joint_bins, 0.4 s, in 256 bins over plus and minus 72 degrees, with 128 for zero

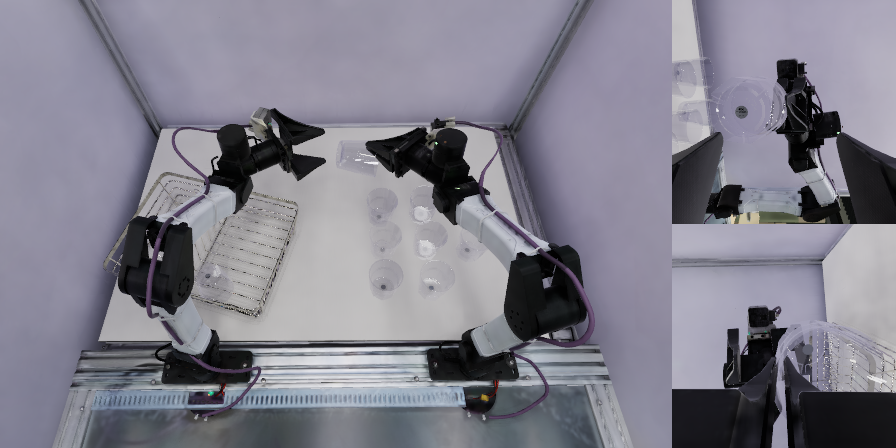R joints 16 87 61 16 -24 83, 417 -79 300, 76 64 -15, -8 -13 -99, 6. L joints -15 100 66 32 45 -88, 418 43 297, 51 -86 -1, 0 -2 100, 90. Camera -177 5 960, 51 0 -86, -1 -100 -1

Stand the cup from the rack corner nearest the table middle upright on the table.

127 147 152 100 144 84 0 134 91 113 96 110 168 255
